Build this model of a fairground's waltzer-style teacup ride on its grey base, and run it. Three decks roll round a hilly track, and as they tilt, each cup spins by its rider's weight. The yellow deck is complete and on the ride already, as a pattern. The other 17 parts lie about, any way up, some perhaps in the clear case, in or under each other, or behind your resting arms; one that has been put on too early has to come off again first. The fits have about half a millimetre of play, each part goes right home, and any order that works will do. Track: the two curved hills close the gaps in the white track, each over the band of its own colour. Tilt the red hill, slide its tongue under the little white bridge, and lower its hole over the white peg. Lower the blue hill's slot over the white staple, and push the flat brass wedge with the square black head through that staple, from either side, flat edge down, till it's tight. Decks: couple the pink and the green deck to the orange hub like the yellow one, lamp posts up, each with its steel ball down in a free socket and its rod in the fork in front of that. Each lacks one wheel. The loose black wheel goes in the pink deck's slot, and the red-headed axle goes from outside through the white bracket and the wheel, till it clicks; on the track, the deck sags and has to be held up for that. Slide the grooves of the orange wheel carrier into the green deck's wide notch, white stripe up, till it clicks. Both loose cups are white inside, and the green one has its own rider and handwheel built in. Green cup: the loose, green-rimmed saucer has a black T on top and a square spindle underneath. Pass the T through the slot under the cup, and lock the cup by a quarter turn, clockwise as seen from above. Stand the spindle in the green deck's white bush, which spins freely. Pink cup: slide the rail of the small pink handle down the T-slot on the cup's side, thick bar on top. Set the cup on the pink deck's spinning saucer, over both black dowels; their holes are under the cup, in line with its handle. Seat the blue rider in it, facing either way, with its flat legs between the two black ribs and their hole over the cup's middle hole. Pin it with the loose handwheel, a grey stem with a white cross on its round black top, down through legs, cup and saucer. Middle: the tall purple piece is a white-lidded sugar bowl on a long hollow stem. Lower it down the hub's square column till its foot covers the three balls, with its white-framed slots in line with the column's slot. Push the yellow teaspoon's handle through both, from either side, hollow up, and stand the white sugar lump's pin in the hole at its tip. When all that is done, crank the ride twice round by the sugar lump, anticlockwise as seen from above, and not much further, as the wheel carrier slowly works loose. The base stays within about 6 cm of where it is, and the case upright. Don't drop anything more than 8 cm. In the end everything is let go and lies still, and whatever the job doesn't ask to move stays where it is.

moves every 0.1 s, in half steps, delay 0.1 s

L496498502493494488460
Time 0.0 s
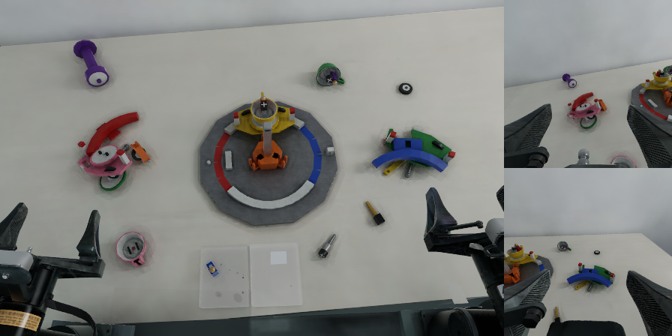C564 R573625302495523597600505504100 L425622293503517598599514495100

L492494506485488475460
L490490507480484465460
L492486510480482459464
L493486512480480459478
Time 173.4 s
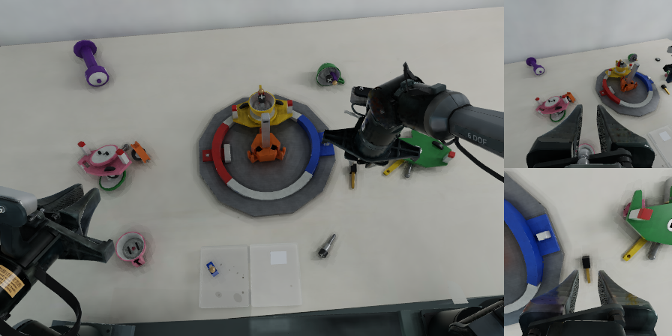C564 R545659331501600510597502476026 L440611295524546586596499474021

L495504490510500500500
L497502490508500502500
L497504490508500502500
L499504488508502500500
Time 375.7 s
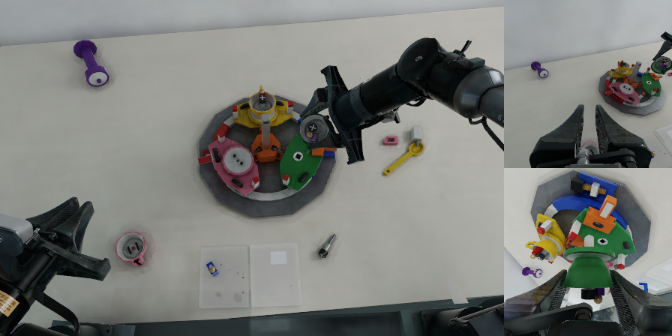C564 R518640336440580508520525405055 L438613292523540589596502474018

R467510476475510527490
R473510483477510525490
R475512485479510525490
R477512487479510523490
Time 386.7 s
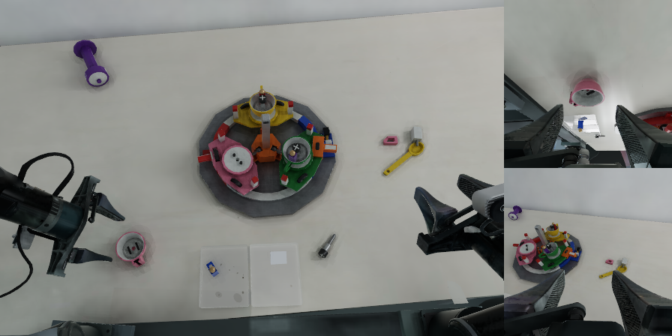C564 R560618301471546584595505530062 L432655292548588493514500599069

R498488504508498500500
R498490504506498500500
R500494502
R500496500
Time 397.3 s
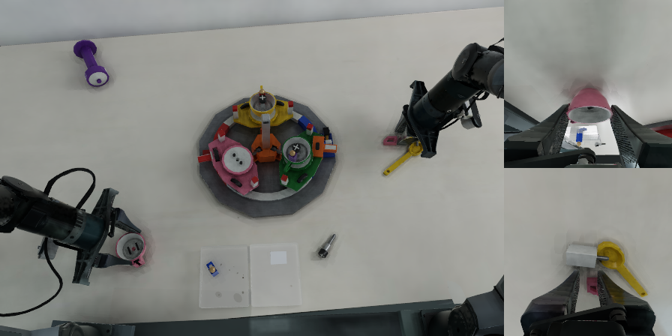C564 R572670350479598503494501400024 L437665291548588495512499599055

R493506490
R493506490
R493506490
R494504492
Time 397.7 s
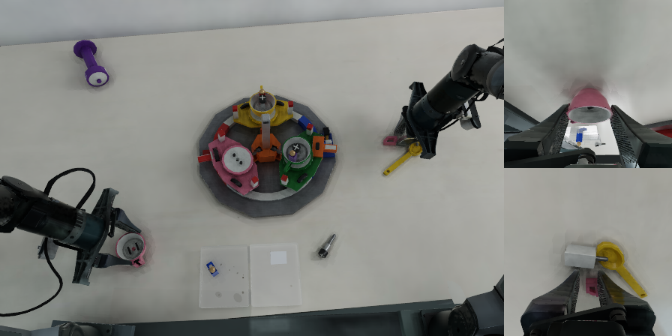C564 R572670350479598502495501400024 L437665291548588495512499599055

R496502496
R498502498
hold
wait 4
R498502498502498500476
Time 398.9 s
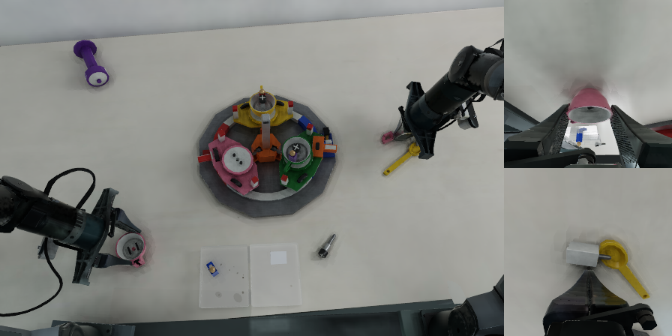C564 R571671351479598504497503400000 L437665291548588495512499599055

R502502494
R502502496
R502500496
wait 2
R500502498498500500523
R500500498498500500523
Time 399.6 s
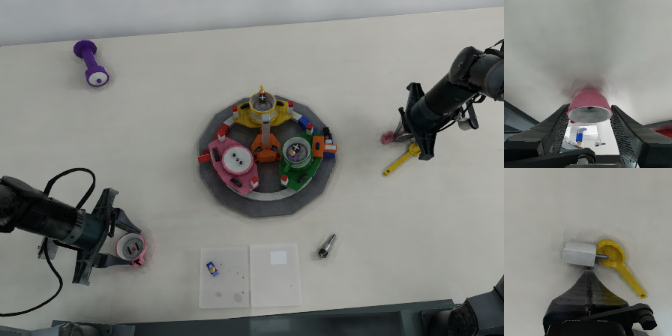C564 R571671350479598503497502400004 L437665291548588495512499599055

R500500502500500500516
R502500508
R502500510
R502500510
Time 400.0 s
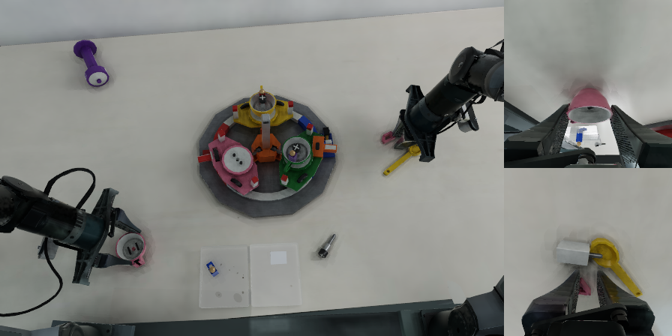C564 R571671348478598501497500400023 L437665291548588495512499599055

R502500508
R502500508
R502500508
R502500508
R502500506
R502500506
R502500506
R502500506
R500500504
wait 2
R504492500
R506482498502502500500
R508468496
R512454497
R514436497
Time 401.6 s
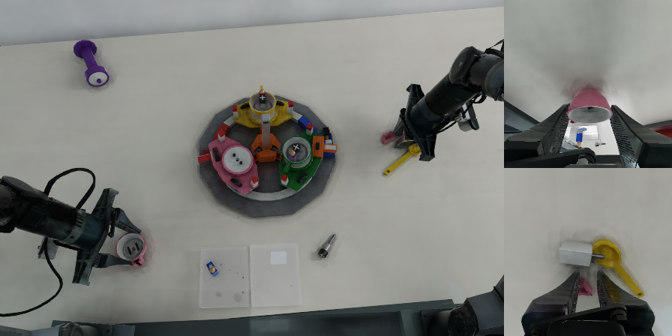C564 R571670349478598502496501400024 L437665291548588495512499599055

R516422497498498500500
R510436495
R506456492
R504472490
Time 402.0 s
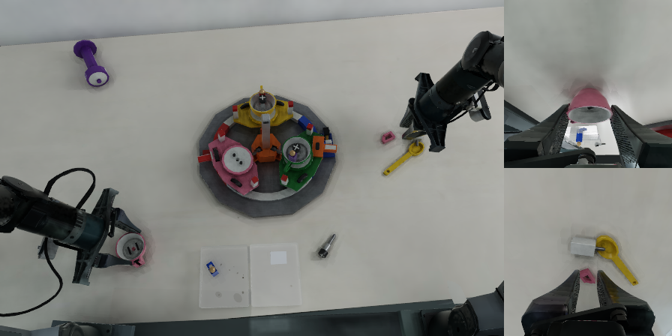C564 R573663350478598502497502400024 L437665291548588495512499599055

R502476492
R502476492
R502480494
R502488498
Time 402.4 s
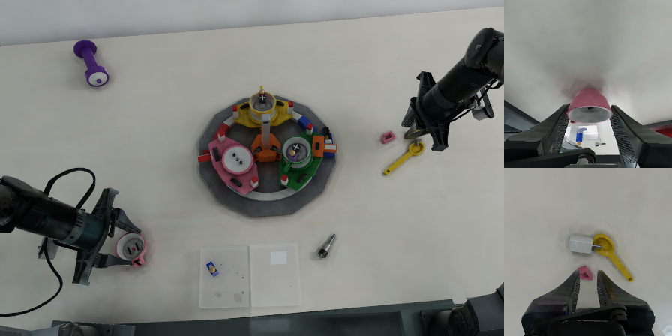C564 R573661349478598501497501400024 L437665291548588495512499599055

R502494500
hold
hold
hold
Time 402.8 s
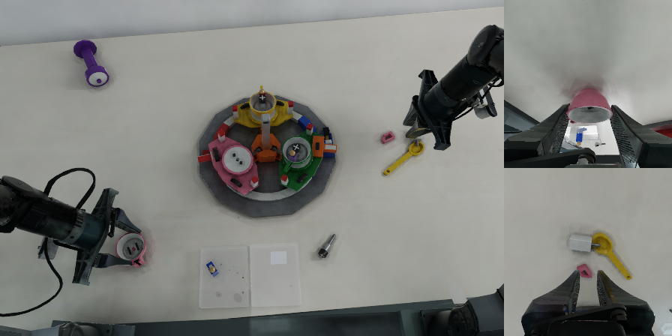C564 R573660349478598501497501400024 L437665291548588495512499599055

R494496504502486496500
R490494509504470492500
R487492513502458490500
R481494513502450490500
R482500509498452490500
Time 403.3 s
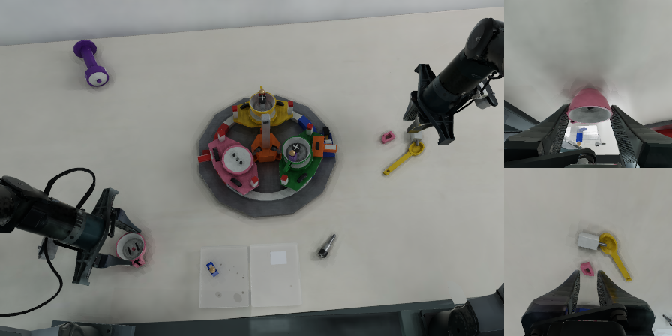C564 R573658351482598502511504401024 L437665291548588495512499599055

R484504507497454490500
R486508503496464492500
R488514501496472494500
R488522501496478494500
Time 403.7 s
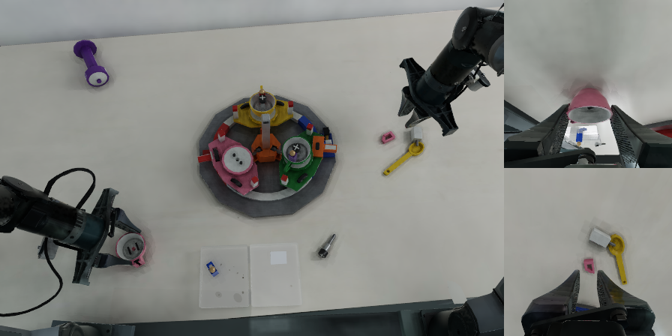C564 R571656353487599499532503405024 L437665291548588495512499599055

R488528501496478494500
R490524500496484496500
R492518500498490498500
R494512500498494500500
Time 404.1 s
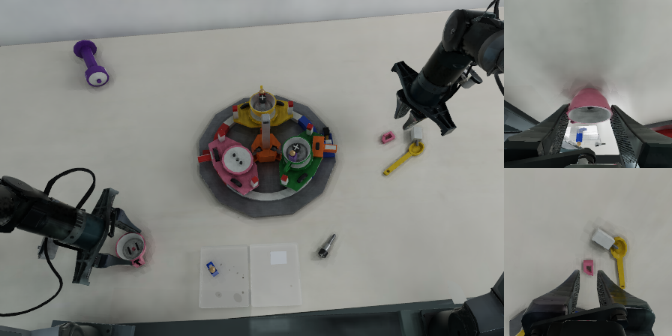C564 R570658353489599497540501408024 L437665291548588495512499599055

R494512500
R494512502
R494512500
R494510500
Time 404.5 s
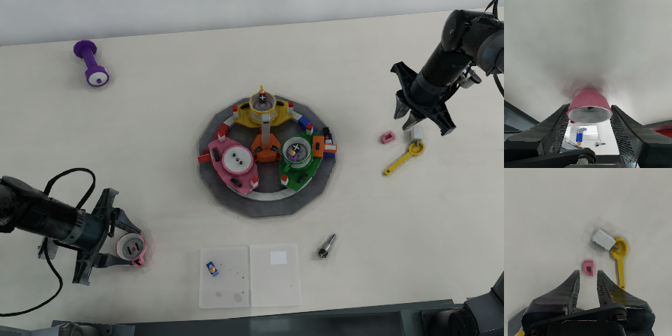C564 R570659353489599496541501409024 L437665291548588495512499599055

R496506500
hold
hold
hold
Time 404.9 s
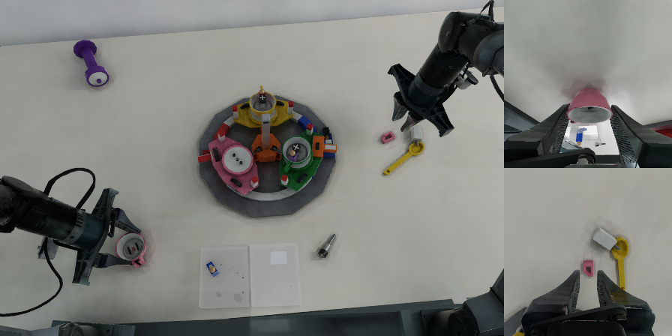C564 R569660353489599495542500409024 L437665291548588495512499599055

hold
R498510500
R498520500502500502500
R496528498
R496534496
R496536496
R496532498
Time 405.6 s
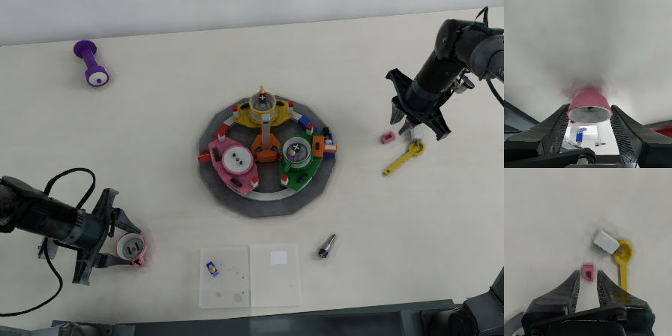C564 R569663353490599496543501410024 L437665291548588495512499599055

R494526498
R494522496
R494520496
R494520496
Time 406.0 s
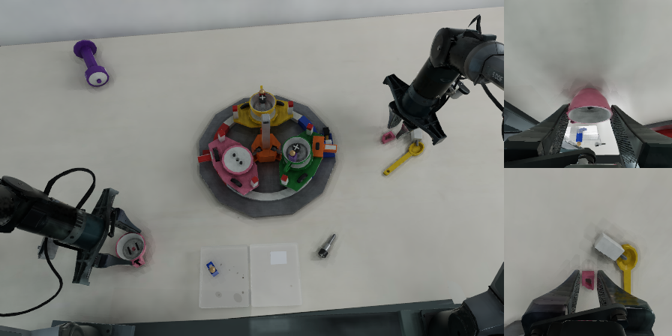C564 R569667353490599496543501410024 L437665291548588495512499599055

R494520496
R494518496
R494518496
R494512494
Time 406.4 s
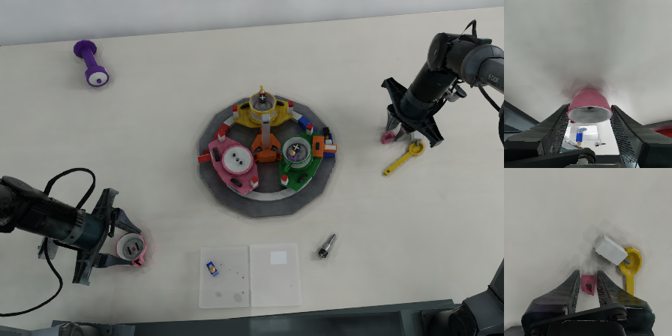C564 R569670353490599496543501410024 L437665291548588495512499599055

R494508494
R494506496
R494504496
R494504496
R496504496
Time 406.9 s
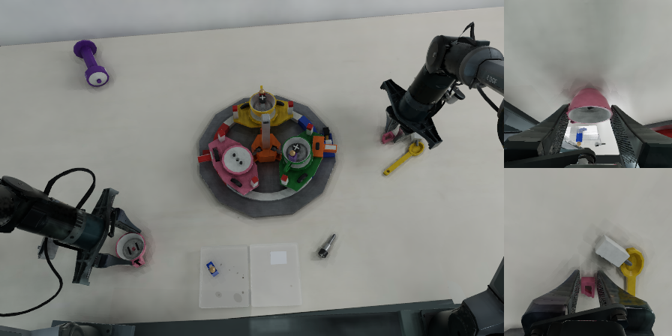C564 R569671353490599496543501410024 L437665291548588495512499599055

R498502496
hold
hold
hold
hold
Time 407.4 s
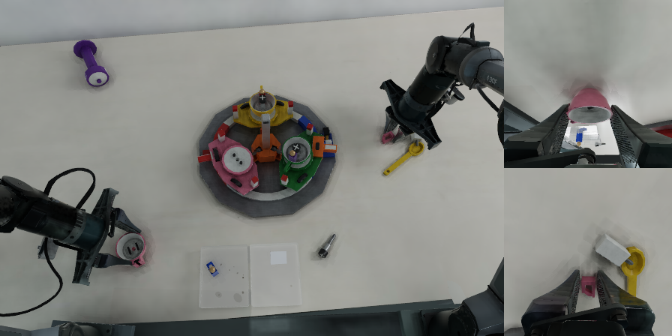C564 R569671353489599496543501410024 L437665291548588495512499599055

hold
R500502498498500500477
R500502498498500500477
R500502498500500498485
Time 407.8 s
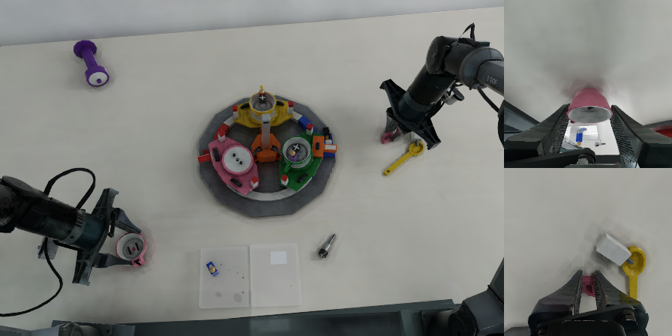C564 R568671353489599497542502409016 L437665291548588495512499599055

R502502500500500498485
R500502498500500498485
R500502498
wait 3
R500488498
R500476498502502502490
R500454500
R500430502
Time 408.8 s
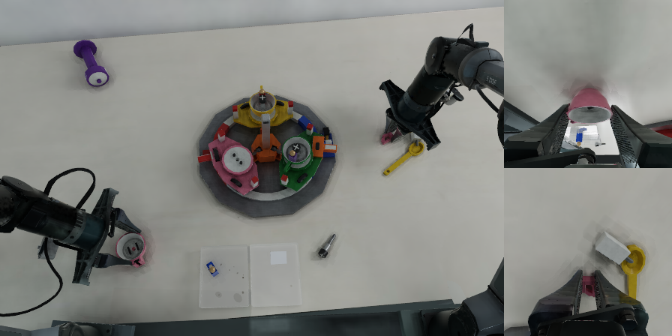C564 R568671352489599496543501410016 L437665291548588495512499599055

R502406508514500501490
R501390516522500501490
R501386520528500501490
R495394518532492496490
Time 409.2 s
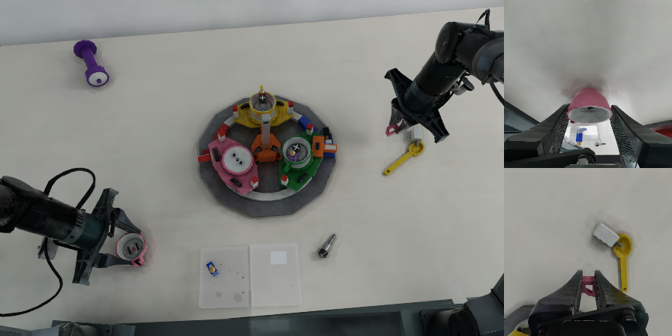C564 R568659352489599501543506410016 L437665291548588495512499599055

R489402517537482490490
R483420521539474486490
R479432527539470482490
R476444531537468482490
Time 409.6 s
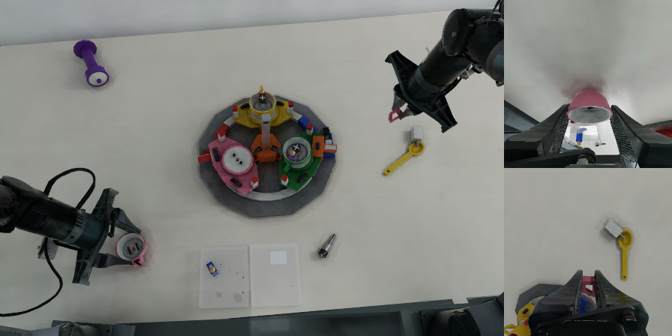C564 R565647353493599515552517416016 L437665291548588495512499599055

R472450533537466480490
R468452532537464480490
R462452532535462482490
R458452532535462482490
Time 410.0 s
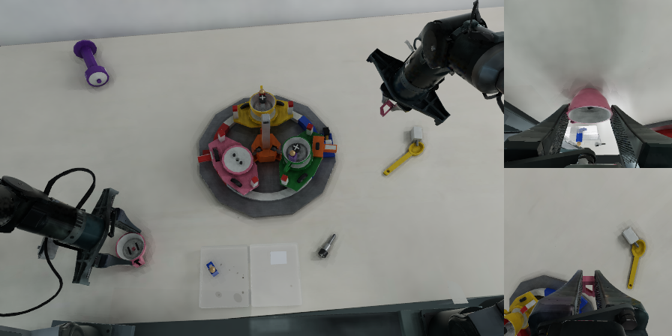C564 R559643355499596529569522431016 L437665291548588495512499599055

R456452530535462484490
R453452528535462484490
R449450527535460486490
R443446523535460488490
